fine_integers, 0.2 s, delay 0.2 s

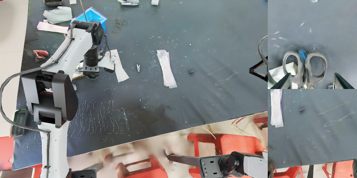R 274 -347 312, 46 3 -89, 0 -100 -3, 98. L 445 217 57, -4 14 -99, -100 4 5, 50. Camera 93 88 655, 39 -8 -92, -9 -99 5
27401,-34661,31236,-30267,46,-7325,9820,44543,21700,5658,-21252,22116,2012,5009

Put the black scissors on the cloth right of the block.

27395,-34658,31235,-30267,47,-7321,9820,44530,21856,3757,-21234,22082,1964,5096
